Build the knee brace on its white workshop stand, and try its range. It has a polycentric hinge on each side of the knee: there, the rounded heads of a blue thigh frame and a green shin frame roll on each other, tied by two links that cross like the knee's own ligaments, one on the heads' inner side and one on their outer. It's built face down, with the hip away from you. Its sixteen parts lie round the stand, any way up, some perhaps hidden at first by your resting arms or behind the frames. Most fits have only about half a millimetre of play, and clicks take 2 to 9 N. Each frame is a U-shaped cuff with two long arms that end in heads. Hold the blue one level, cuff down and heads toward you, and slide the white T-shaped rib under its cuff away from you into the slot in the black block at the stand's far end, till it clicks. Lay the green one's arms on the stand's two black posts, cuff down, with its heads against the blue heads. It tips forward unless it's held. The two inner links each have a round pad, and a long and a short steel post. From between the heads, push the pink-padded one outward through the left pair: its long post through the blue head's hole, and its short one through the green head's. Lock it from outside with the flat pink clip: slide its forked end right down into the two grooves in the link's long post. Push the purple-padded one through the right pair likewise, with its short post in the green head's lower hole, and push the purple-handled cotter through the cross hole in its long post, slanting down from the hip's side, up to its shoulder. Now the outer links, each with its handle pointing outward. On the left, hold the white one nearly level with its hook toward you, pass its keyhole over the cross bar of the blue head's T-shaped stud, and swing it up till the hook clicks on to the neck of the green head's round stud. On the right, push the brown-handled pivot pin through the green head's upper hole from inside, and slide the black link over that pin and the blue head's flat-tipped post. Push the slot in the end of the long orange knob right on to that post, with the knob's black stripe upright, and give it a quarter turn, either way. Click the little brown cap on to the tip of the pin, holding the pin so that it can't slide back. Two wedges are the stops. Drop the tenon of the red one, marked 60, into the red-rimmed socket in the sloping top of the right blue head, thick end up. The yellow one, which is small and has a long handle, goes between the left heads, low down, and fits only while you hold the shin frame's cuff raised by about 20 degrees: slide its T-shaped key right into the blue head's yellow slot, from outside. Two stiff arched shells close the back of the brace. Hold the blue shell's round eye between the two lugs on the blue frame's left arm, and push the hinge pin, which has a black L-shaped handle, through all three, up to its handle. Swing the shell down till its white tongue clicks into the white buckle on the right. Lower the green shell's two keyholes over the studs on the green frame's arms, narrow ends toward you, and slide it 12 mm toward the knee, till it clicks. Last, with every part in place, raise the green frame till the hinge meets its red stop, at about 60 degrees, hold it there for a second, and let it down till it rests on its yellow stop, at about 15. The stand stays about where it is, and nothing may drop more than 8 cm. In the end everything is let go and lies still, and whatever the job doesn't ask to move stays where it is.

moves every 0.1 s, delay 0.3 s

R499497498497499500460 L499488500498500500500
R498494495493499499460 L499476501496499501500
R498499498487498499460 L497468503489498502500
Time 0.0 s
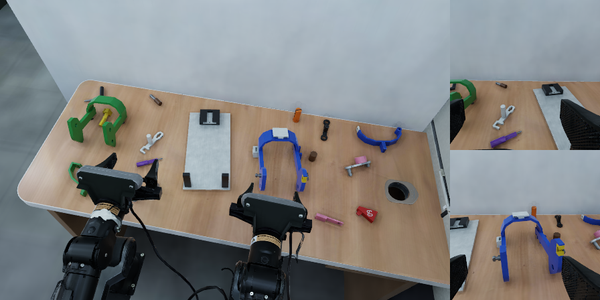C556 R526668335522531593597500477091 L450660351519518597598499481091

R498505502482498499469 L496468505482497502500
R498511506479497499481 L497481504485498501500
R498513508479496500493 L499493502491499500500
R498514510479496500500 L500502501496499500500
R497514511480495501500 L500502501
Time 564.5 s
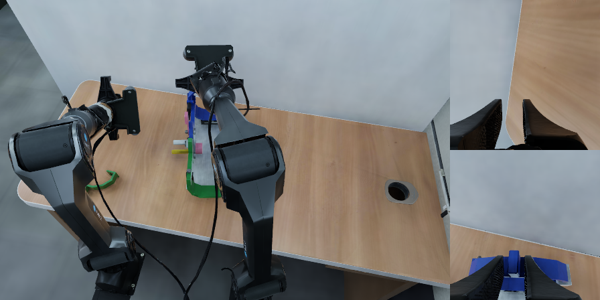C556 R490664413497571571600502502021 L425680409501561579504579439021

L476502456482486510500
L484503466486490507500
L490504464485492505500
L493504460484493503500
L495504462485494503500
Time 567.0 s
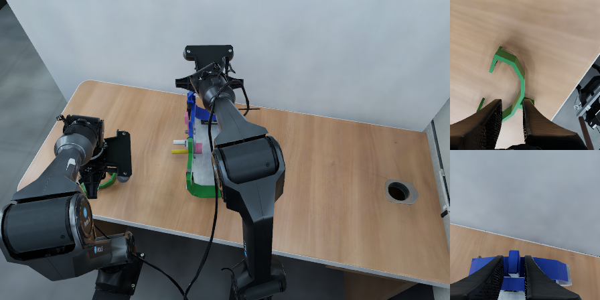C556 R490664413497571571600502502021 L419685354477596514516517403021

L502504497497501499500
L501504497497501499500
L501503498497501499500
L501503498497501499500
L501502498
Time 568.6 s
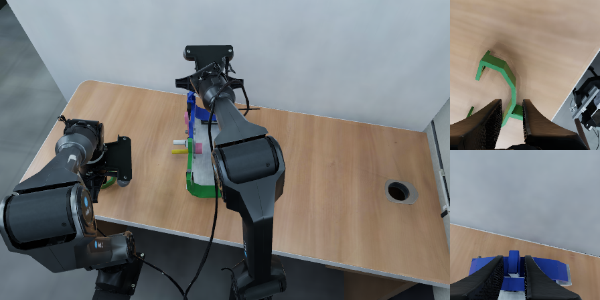C556 R490664413497571571600502502021 L420691352479597510515513402021

L497509501
L497508501
L497509501
L497510501
L497510501
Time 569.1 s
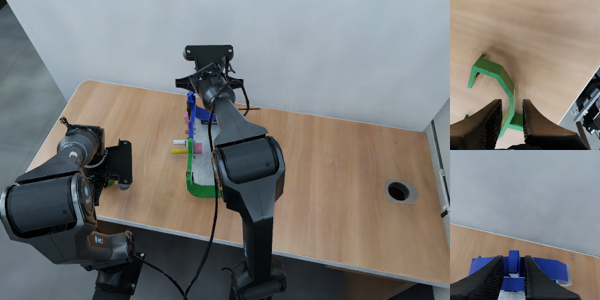C556 R490664413497571571600502502021 L419694353480597510515513402021

L498509501
L498506501
L499504500
L499502500
L499502500
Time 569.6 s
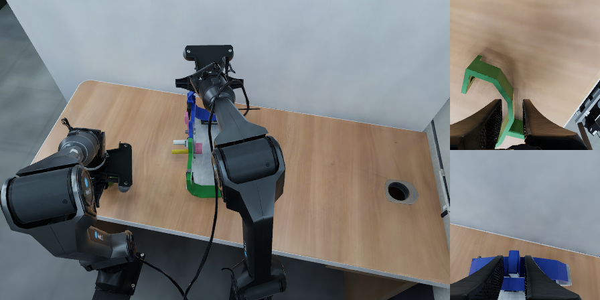C556 R490664413497571571600502502021 L418697353480597510514513402021

hold
hold
hold
hold
hold
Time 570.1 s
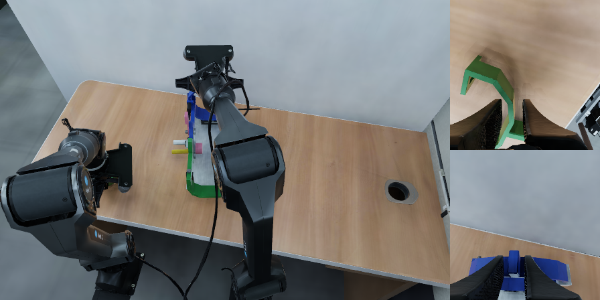C556 R490664413497571571600502502021 L418698353479597510514513402021

hold
hold
L500500500500500500479
L500500499500500500479
L500500499500500500492
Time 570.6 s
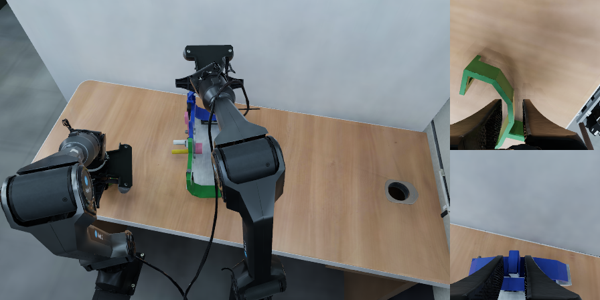C556 R490664413497571571600502502021 L418698353479597511514514402021

L500500499500500500495
L500500499500500500495
L500500499500500500495
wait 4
R500491490 L503485502501498499495
R500481479 L507470504502495497495
R507477475499505506500 L513466510505490493495
R513476475499510512500 L519470514508485490495
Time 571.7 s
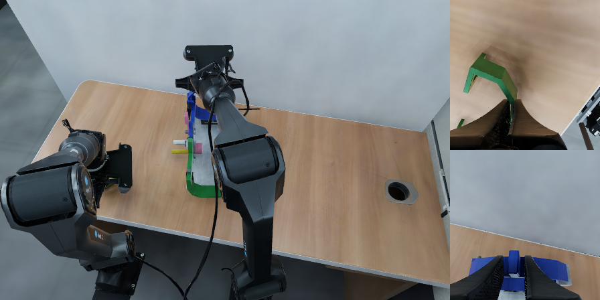C556 R490664413497571571600502502021 L418698353479597511514514402005

R515481476499513517500 L525475517510483487495
R519484477498516520500 L528475519510482486495
R519485477498516521500 L529473520510482484495
R517484477498515521500 L530472520510482484495
R515484476499515521500 L532470519509482483495
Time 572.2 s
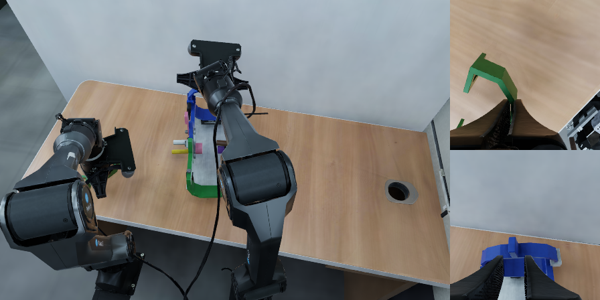C556 R492655405496570571599512494021 L423688357487598516532519407005

R514484475499515521500 L533469518509483482495
R512485475499515521500 L535466518509484481495
R511485475499514521500 L536464517508485480495
R510486475499513521500 L537462516508486479496
R509486475499513521500 L538461515507486479496
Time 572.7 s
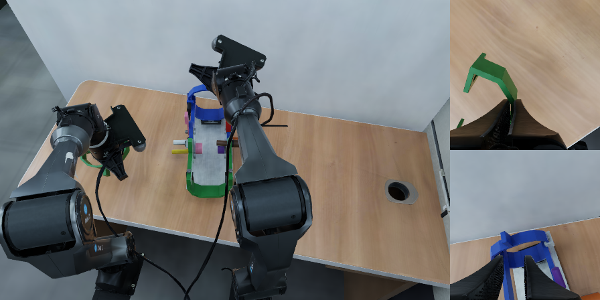C556 R498648397492569572589537475021 L434679363502597525558519421005

R506491482499509516500 L529470510505491484496
R505491482499509515500 L528469509505492484496
R505491481499509516500 L530465508505492483496
R504492483499508514500 L527468507505494485495
R503491483500508515500 L529465506504494484496
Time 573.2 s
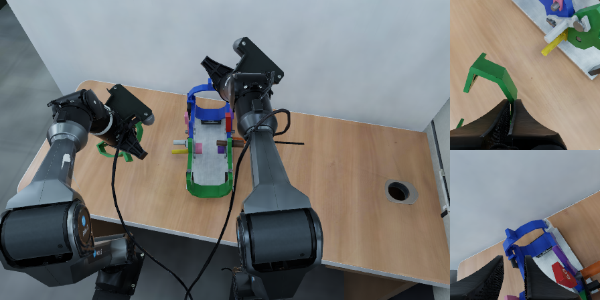C556 R501642389486567573573557462021 L445669368519592534575508435005

R503491481500509516500 L532462505504495482496
R503492483500508515500 L529464504504495484496
R502491482500508516500 L530461502504496483496
R501491481500508516500 L532459501503496482496
R501492482500508515500 L530461500503497483496
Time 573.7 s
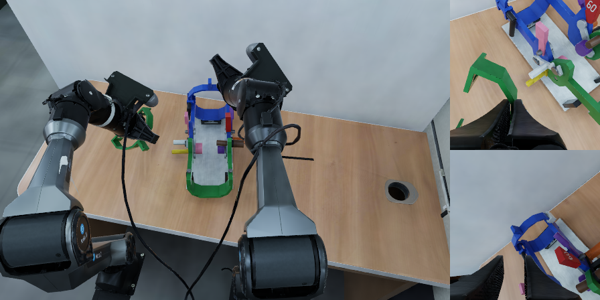C556 R502637382482563575557569455021 L454658371533585541582495443005

R501492482500507516500 L531458498503498482496
R500491482500507517500 L531456496503498481496
R500492483500507516500 L530457495503499482496
R499495488500505511500 L531461500501495481496
R500499493500503506500 L532465505500492481496
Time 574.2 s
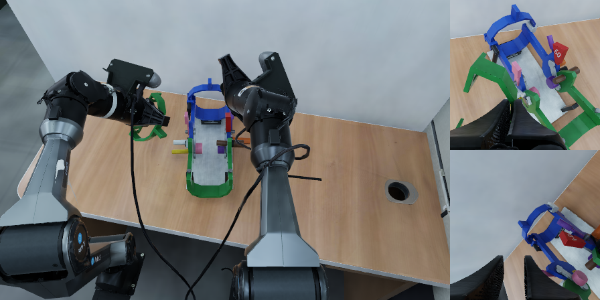C556 R503633376478559578539578452021 L464647371547576545583478449005

R500501496500502504500 L532473512498487480496
R501502498 L529477519498484481496
R501501498 L527481521497482481496
R501501499 L527484521496483481496
R501500499 L519489515498488486496
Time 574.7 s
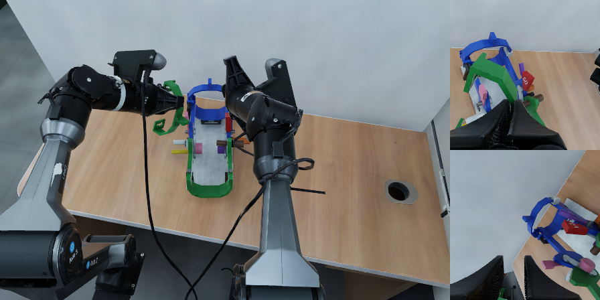C556 R502631373476556579529582451021 L475637372558565549581458459005

L517491513498490487496
L517492511498491488496
L518491511498491488496
L513491509499493491496
L511491508499495492496
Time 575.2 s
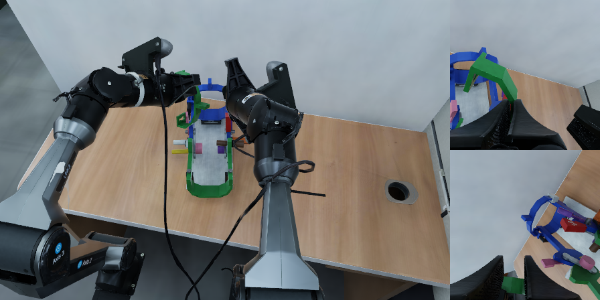C556 R502632372475556579527582450021 L483633378560556558577440478005

L511492506499496493496
L512492506499496492496
L512491506500496492496
L512492506500496492496
L512491505500496492496
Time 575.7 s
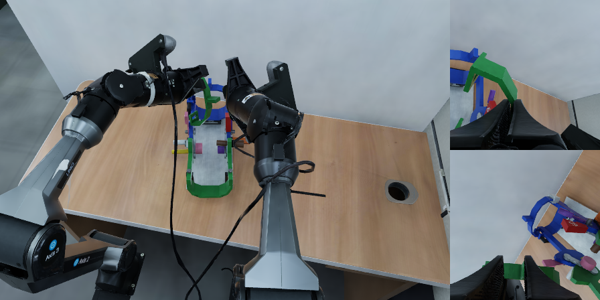C556 R502631372476556579526583450021 L487632381560551561571431488005

L510492504500497494496
L507492503501498496496
L505493502
L504494502
L504494502
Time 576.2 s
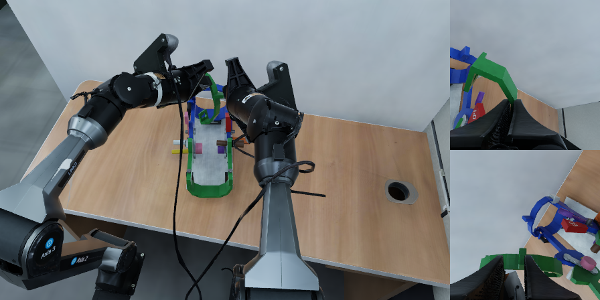C556 R502631372476556579526583450021 L490631382561548563566425493005

L503494502
L503495502
L502495502
L501495501
L501496501
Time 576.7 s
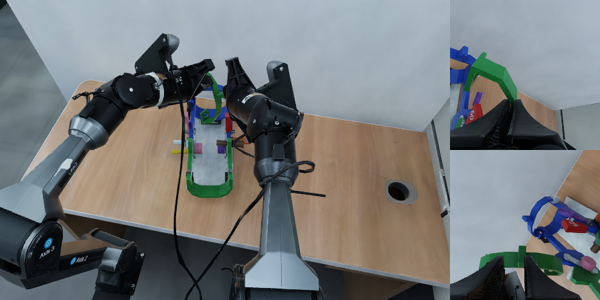C556 R502631372476556579526583450021 L491631382561547564566425493005

L500498500
hold
hold
hold
R498503506499499499500
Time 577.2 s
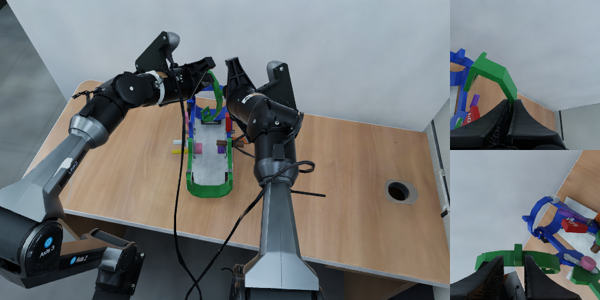C556 R502631372476556579526583450021 L491630382561546564565425492005

R496505512499498499500
R496505512
R495506513
R495505513
R494505513500498500505
R494504510
R494503509
R494503509
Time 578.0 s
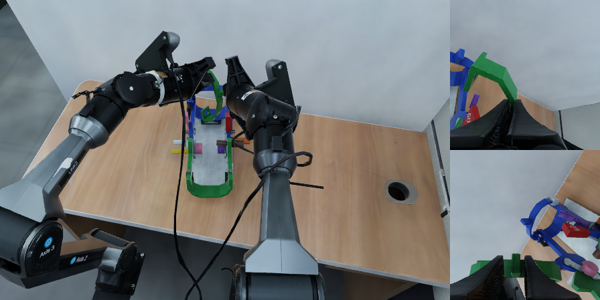C556 R503634376476557579526582449022 L491630382561546564565425492005

R494503510
R494503510
R494503509
R495501507
R496500505
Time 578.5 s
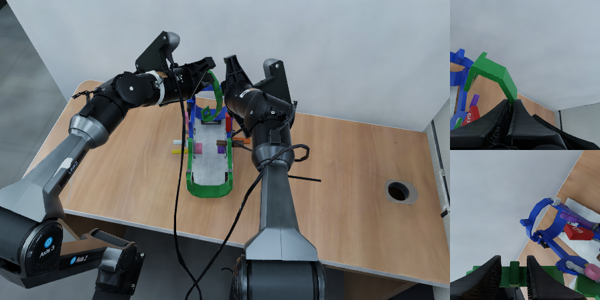C556 R502636379476557579526582449025 L491630382561546564565425492005

R496500504
R496499503
R496499503
R496499503
R497500502
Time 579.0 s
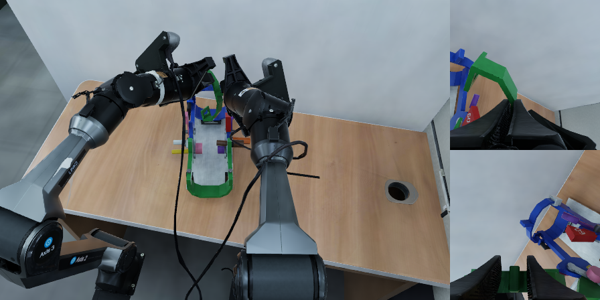C556 R501637380475557579526582449025 L491630382561546564565425492005

R498500501
hold
hold
hold
R500500500500500500474
R500500500500500500474
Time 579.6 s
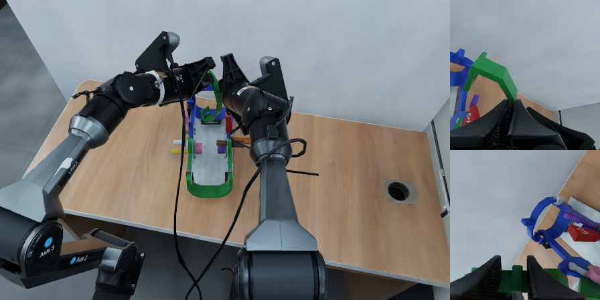C556 R500637381475557578527582449025 L491630382561546564565425492005

R500500500500500500487
R500499500501500500491 L501501499
R500499500501500500491 L501501499
R500499500501500500491 L501501499
L501501499
